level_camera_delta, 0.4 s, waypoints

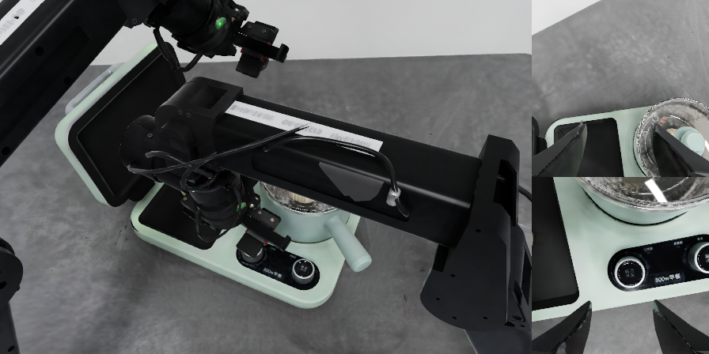R -38 488 293, 11 97 21, 82 3 -58, 45. L -26 314 453, 36 75 55, 84 -1 -53, 47. Camera 629, 0 78 63, 100 0 0

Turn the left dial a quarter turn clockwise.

R501500498500500499501 L500500500500500500501
